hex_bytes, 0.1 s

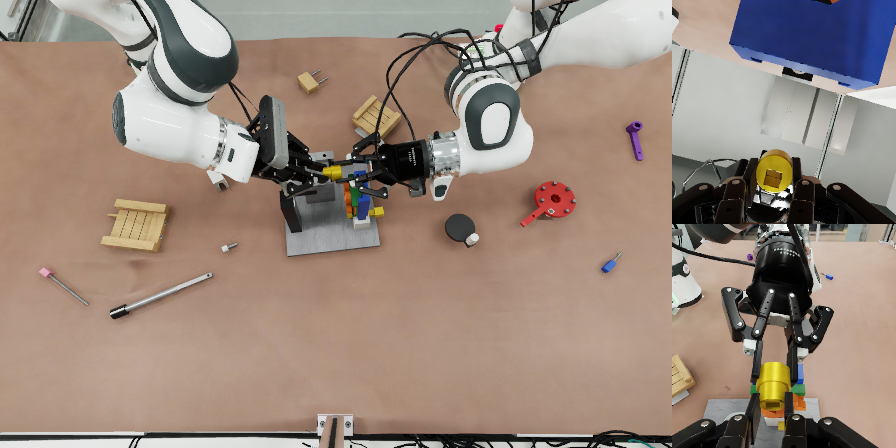R -44 634 341, 76 64 10, 12 2 -99, 24. L -3 640 346, -98 18 -7, 12 27 -96, 32. Camera 932, -2 94 34, 100 2 0

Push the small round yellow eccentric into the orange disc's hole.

80A80080480B805807FFF8008008007F58007F04E1
